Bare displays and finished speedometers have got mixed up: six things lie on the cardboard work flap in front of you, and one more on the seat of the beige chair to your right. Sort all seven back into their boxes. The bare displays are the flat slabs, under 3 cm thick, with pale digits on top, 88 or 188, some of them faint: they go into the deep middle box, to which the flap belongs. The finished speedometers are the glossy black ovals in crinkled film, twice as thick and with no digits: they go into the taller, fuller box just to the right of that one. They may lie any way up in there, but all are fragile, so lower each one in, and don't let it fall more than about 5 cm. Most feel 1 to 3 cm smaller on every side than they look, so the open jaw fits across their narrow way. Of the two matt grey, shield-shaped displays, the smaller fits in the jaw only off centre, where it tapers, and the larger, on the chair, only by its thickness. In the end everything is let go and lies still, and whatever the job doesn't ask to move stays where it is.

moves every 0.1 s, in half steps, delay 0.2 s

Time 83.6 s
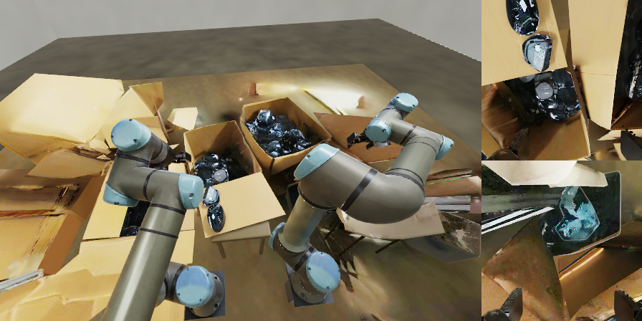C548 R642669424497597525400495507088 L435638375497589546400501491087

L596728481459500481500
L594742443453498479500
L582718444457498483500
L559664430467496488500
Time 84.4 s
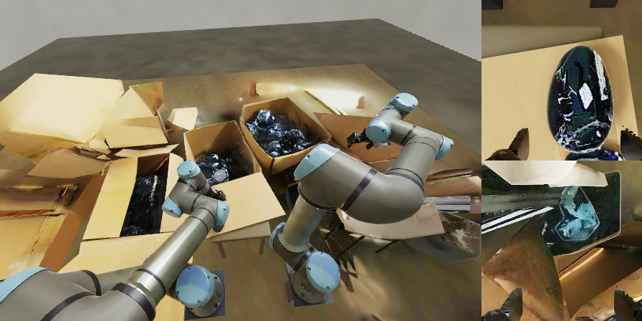C548 R642669424497597525400495507088 L463708364517599503403517485087

hold
hold
hold
L503502490500498500495
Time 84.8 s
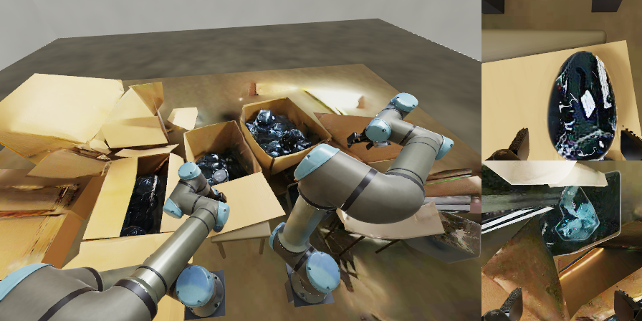C548 R642669424497597525400495507088 L463710364517598502403517485087

L503506482500496500495
L504512474500496500491
L504516476500496500495
L503520484
L501524492
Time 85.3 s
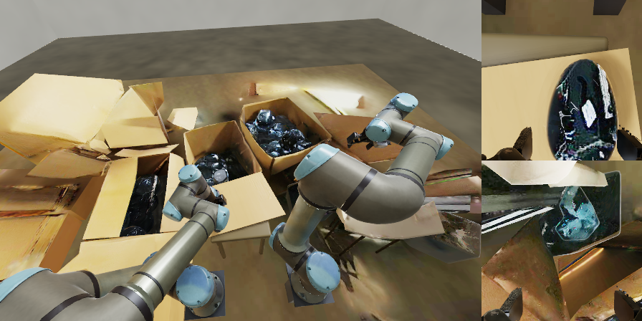C548 R642669424497597525400495507088 L464711361517598502403518483080

L498520498
L498516498
L500510500
L500510500
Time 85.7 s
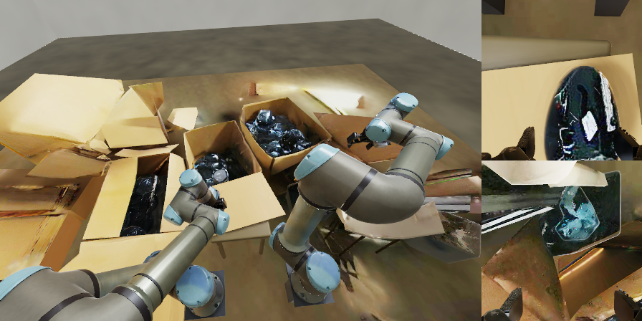C548 R642669424497597525400495507088 L464714359518598502403518482078

L498510498
L498510498
L498510498
L500510500
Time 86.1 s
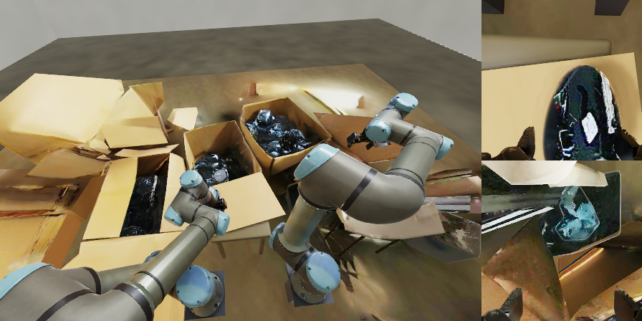C548 R642669424497597525400495507088 L464716359518598502403518482078

L500510500
L500510500
L498510498
L498510498
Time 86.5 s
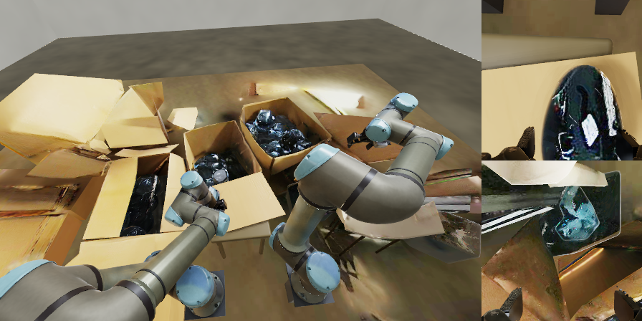C548 R642669424497597525400495507088 L464717359518598502403518482078

L498510498
L498508500
L498508500
L498510500
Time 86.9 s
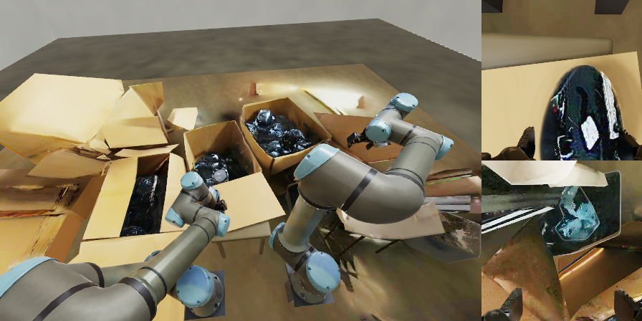C548 R642669424497597525400495507088 L464719359518598502403518482078

L500510498
L500510498
L500514498
L498520498
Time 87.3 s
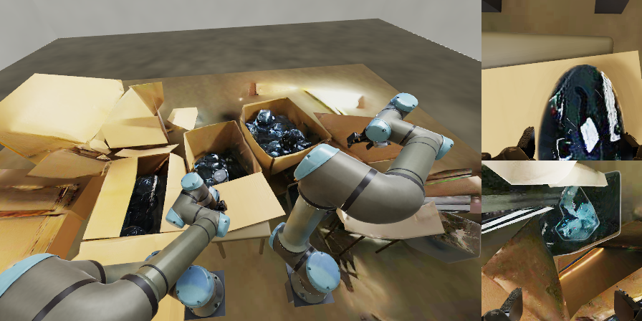C548 R642669424497597525400495507088 L464720359518598502403518482078

L498524498
L498522500
L498522500
L498522500
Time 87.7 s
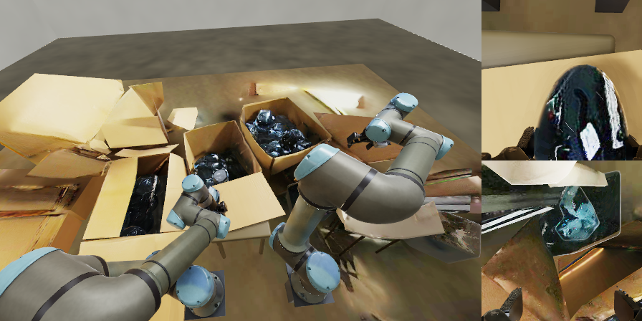C548 R642669424497597525400495507088 L464723359518598502403518482078

L498516498500500500460
L500508498500500500460
L500502498500500500460
L500500500500500500460
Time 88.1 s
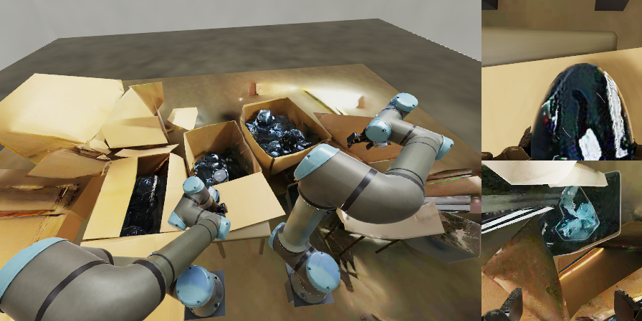C548 R642669424497597525400495507088 L464726359518598502403518482068

L498500500500500500460
L498500500500500500460
L500500500500500500460
L500500500500500500460
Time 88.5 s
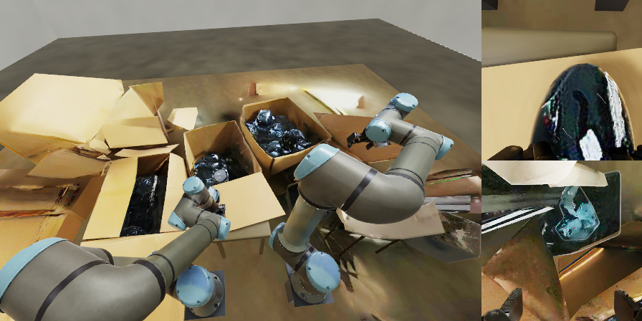C548 R642669424497597525400495507088 L464726359518598502403518482041

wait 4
L500488500
L500476500
L500474500
L500474500
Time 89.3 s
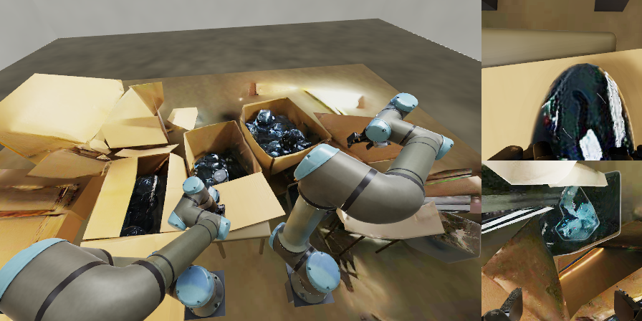C548 R642669424497597525400495507088 L464725359517598502403518482041

L500472500
L502472502
L502472502
L502472502
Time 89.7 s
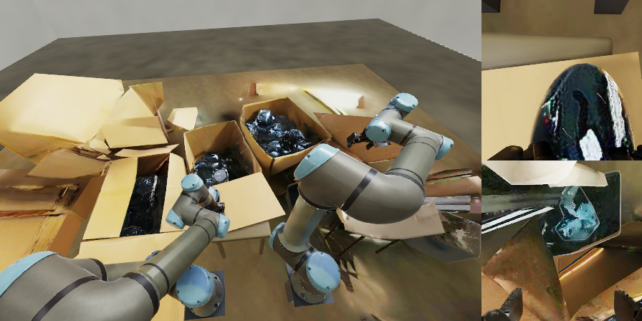C548 R642669424497597525400495507088 L464721359517598502403518482041

L502474502
L500486502
L500496502
hold
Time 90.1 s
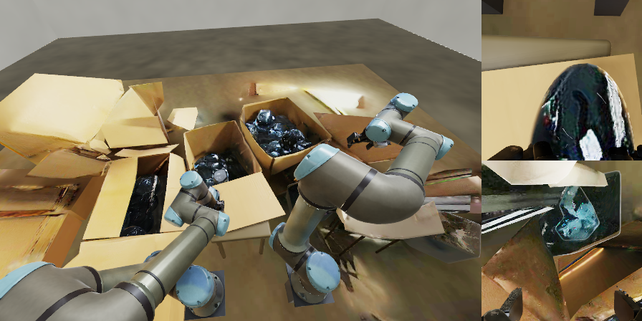C548 R642669424497597525400495507088 L464716359517598502403518482041

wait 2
L504494506
L512486523502502500490
L525472548502504502490
L541458575502506502490
